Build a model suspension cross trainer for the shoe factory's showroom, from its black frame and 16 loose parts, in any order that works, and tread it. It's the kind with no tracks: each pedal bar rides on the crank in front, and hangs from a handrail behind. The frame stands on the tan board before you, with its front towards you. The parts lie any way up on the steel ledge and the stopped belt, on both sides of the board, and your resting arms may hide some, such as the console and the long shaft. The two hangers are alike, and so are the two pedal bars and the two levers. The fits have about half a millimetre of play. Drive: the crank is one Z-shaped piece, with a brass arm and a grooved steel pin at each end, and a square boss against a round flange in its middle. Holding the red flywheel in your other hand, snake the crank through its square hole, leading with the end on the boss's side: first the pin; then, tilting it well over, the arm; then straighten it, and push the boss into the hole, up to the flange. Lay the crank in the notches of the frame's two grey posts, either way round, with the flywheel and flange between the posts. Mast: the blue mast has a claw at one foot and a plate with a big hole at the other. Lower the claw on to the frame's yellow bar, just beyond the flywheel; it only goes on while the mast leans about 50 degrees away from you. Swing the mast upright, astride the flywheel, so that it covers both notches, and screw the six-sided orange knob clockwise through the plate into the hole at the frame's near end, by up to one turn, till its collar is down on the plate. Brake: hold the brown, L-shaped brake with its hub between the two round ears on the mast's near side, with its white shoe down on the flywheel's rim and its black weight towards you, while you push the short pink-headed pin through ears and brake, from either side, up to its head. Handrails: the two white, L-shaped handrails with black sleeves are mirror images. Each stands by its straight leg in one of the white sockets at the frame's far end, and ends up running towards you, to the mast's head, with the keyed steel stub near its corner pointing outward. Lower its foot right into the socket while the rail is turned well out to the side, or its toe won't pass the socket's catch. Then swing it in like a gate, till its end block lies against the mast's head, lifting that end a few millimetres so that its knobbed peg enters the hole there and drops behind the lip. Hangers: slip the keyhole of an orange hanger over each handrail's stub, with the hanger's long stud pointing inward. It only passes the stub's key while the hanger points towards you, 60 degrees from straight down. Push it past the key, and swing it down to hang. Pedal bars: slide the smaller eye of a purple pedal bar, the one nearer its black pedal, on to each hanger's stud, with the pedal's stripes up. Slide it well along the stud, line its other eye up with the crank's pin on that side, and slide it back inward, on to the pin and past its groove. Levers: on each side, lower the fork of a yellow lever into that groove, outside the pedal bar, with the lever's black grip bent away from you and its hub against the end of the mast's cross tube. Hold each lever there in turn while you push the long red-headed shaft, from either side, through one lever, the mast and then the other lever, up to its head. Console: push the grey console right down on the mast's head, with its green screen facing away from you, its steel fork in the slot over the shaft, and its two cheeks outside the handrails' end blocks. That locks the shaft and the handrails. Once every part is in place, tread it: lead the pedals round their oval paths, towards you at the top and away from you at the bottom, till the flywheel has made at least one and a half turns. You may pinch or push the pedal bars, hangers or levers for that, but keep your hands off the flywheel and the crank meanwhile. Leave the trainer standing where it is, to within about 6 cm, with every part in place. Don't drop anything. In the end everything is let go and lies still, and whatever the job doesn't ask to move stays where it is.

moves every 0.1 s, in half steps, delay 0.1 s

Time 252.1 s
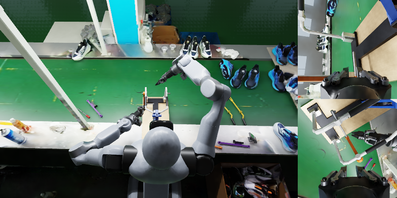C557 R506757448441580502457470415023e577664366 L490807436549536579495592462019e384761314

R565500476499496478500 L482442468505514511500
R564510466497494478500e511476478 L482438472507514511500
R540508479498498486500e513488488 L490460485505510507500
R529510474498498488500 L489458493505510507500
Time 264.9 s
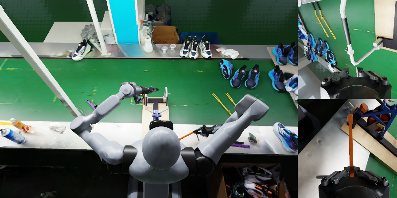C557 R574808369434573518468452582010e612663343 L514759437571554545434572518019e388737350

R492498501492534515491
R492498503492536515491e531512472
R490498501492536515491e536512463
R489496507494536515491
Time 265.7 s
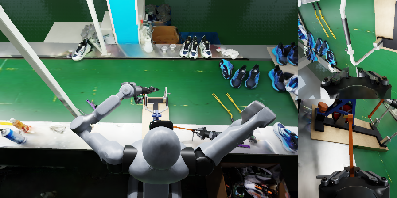C557 R570806374436563544521459589010e620668337 L514759437571554545434572518019e388737350

R471490526496534517491
R469492528496534515491
R466494531494534515491e533530461
R457494530494534517491e542540452
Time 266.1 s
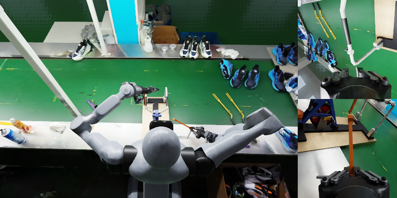C557 R567805380444559558547466581010e627671330 L514759437571554545434572518019e388737350

R454484538498534518491
R450486537496534519491
R450488535494534519491
R448484535496534519491
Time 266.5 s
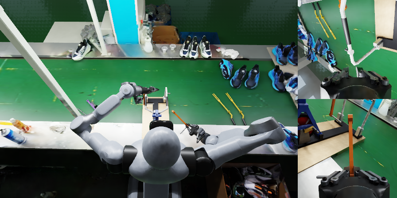C557 R559804389456556570573477564010e635683322 L514759437571554545434572518019e388737350

R450484535496534517491e531590474
R450484533494532519491e513578510
R456480534494532519491
R458482532494532515491
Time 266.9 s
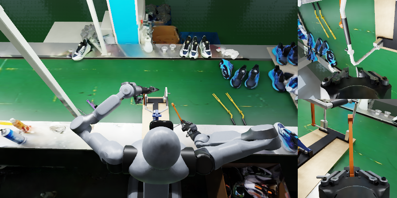C557 R552801398469554578589488543010e639697322 L514759437571554545434572518019e388737350

R458480532494532515491
R458480532494532515491
R462476535494530515491
R462476533496524513491
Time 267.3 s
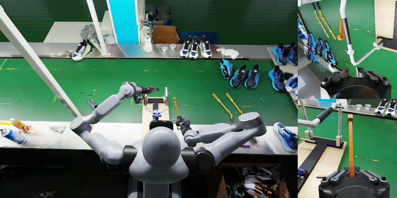C557 R547798405484556581598498521010e632701339 L514759437571554545434572518019e388737350

R471480528497520510491
R474488519497512506491
R476492515499508504491
R479492513501506504491
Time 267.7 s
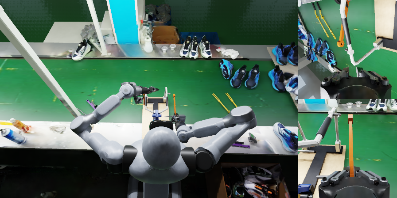C557 R541794411492558581600506506010e624703350 L514759437571554545434572518019e388737350

R483496508499506504491
R487496506498506502491
R485496508498504502491
R485496508498504502491
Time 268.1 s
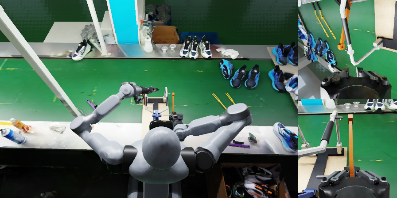C557 R538793412494558581600507502010e620704355 L514759437571554545434572518019e388737350

R487496508500506502491
R491498505e495512507
R496500502e504510498
hold
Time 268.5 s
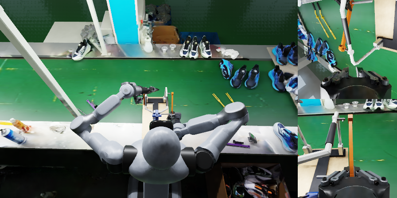C557 R536792413496558581600508499010e618705357 L514759437571554545434572518019e388737350

hold
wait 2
R498502500
R494502501
R490500501
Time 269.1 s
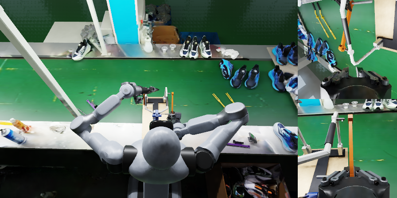C557 R536792413496559581600508499010e618706357 L514759437571554545434572518019e388737350

R490500503
R492500501
R492500501
R492502499
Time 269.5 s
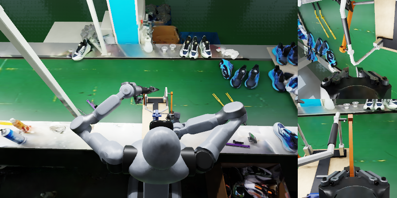C557 R534792414496558581600508499010e617706359 L514759437571554545434572518019e388737350

R492502499
R492502499
R492500501
R494500499
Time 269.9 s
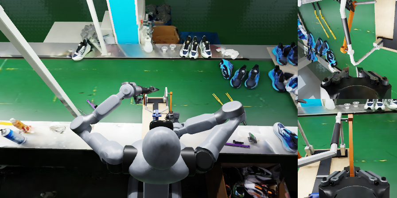C557 R533792414496558581600508499010e615706360 L514759437571554545434572518019e388737350

R494500499
R490500499
R488500500
R488500500
